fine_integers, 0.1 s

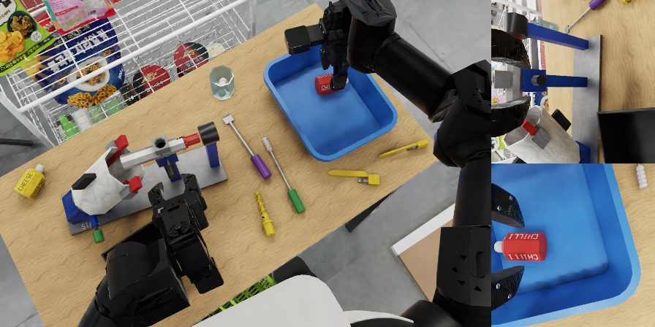R 506 -502 58, 0 1 -100, 93 -36 0, 54. L 449 -36 194, 69 -18 -70, 23 97 -2, 38. Camera 137 6 1077, 28 -19 -94, -57 -82 0
50567,-50235,5829,-25866,-17716,-64,5426,44864,-3569,19350,2643,23402,-1356,3823

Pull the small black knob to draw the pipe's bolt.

50545,-50234,5804,-25875,-17702,-59,5488,44843,-3779,19252,2749,23409,-1254,3741
